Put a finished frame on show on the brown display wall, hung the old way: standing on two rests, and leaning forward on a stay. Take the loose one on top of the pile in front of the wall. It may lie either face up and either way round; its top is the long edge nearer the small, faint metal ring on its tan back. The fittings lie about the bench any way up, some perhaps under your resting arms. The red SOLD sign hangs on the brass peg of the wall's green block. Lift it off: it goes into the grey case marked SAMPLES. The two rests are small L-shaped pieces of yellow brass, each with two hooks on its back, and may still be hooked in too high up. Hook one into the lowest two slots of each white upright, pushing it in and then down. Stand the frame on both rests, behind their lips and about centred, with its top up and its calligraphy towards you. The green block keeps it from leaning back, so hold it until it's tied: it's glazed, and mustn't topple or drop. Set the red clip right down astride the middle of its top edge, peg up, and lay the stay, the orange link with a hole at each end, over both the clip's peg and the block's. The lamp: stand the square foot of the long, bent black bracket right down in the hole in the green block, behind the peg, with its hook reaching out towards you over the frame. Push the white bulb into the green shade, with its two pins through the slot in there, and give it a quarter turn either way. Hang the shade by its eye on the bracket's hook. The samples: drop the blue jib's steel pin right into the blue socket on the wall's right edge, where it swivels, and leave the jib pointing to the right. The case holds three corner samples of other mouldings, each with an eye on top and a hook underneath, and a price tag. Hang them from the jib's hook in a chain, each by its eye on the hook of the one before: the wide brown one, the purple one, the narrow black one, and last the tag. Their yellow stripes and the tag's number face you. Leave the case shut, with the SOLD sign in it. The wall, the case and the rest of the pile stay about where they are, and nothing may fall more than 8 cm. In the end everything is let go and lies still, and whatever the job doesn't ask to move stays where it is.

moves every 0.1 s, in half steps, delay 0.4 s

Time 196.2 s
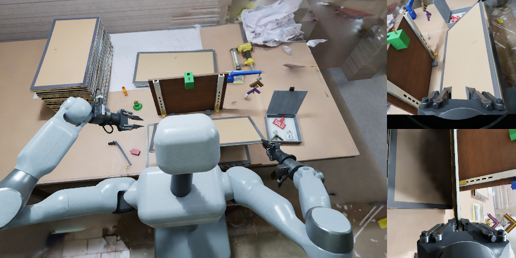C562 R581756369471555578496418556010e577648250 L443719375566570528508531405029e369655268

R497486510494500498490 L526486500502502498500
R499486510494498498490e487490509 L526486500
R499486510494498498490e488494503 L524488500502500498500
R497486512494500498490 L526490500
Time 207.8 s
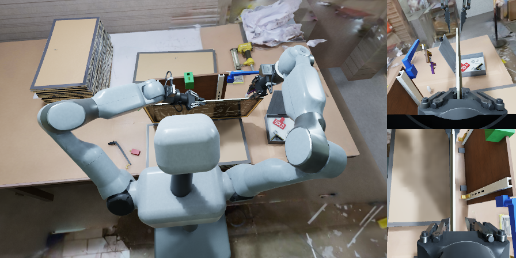C562 R560715404475594523491474596033e574629297 L518723405585549521507530405010e397642333

R477496512 L490486521
R477496514 L490484523
R475496512498498500500 L490486523500498498491
R475494512 L490488521
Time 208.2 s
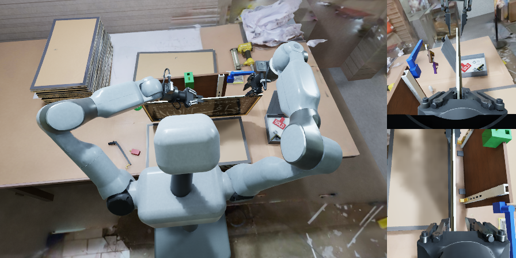C562 R555714406475594522491475596033e571628299 L516721407585549521507529405010e396643333

R475496512496500500500 L488486523
R475496512 L490486523500498498491
R475498514e504502520 L490488523
R473498512498498500500e507504519 L490488521500498498491
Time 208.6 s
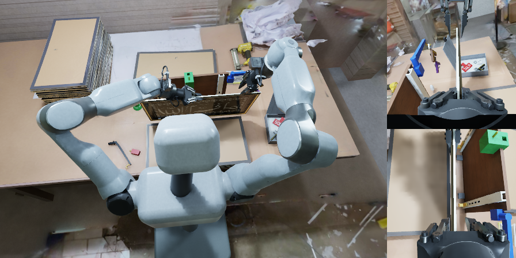C562 R550713408474594521491476597033e569627303 L514721409585549521508528404010e396644334

R471498512 L488488521
R473500514496500502500 L488490523500498498491
R475500514 L488490523
R475500512496498500500 L488490521498498498491
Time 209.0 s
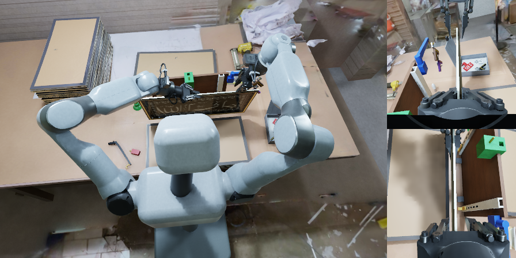C562 R545712411474595519491478597033e568627306 L512720412585549520508526404010e395644334

R475500512e506504524 L488490521
R475500514498500502500e510506521 L490490523
R471502512498498504500 L490490523
R473502512496498504500 L490492521500498498491
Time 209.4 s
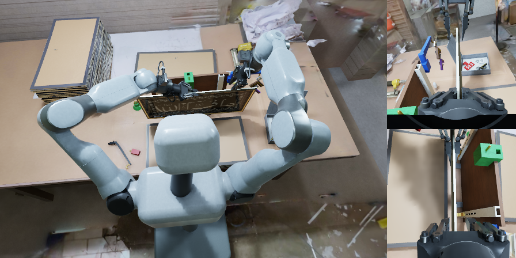C562 R539712413472594517490480597033e568627310 L510720415585549520508525403010e395645335

R473502512 L490492521
R475502514498500502500 L488492521
R473502514498498502500e502506524 L488492521500498498491
R475504512496498502500e506508524 L490492521
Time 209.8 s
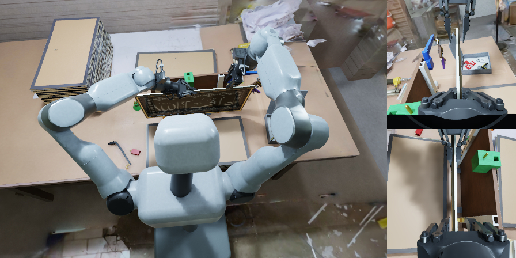C562 R533712415470594515490481598033e568628314 L508720417585549519509523403010e395646336

R475502510496500504500 L491492519
R475502508 L491494517500498498491
R477502508498498504500 L493494515
R477502508 L493492517
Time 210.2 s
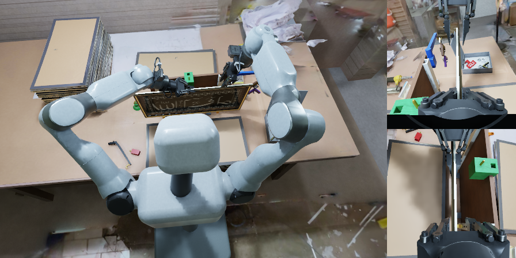C562 R528712418468594514489482598033e567629318 L506720420585549519509522403010e394647337

R481502507 L493490515
R482502505498500502500e507506514 L493492515
R484500505e511508513 L495494512500500498491
R486500505 L495492512
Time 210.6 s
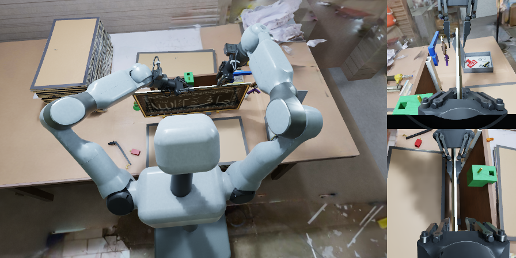C562 R523712419465593512489483598033e567629321 L504721422585549519509521403010e394648338

R486500503500500502500 L497492510
R488502503 L499490510
R490502501498500502500 L499492508
R490502501 L499492508
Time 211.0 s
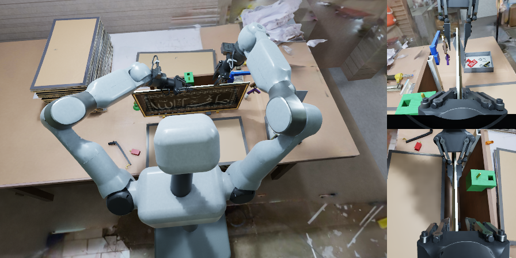C562 R519712420464593511489484598033e568630324 L503721423585549518509520402010e394649339

R490502501498498502500 L499492508
R490500501 L499492508
R490500501 L498494506
R490500501500500502500e510504503 L498496502
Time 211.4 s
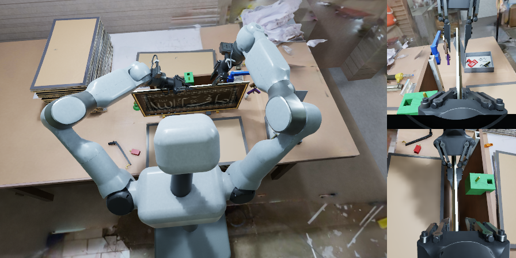C562 R517712421463592511490484598033e568630324 L503721424585549518509520402010e394649339

R490500501e512506503 L498496502
R490502499
R490502499498500502500 L500498502
R490502501
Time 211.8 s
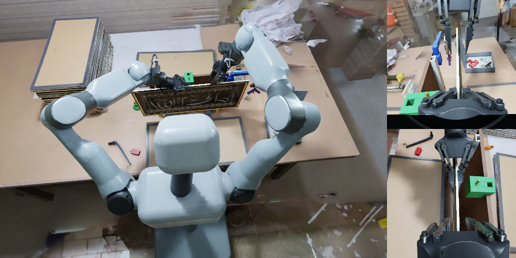C562 R515712421462592510489485598033e568631325 L503720425585549519510520403010e394649339

R492502501 L500500502
R496500500
hold
hold
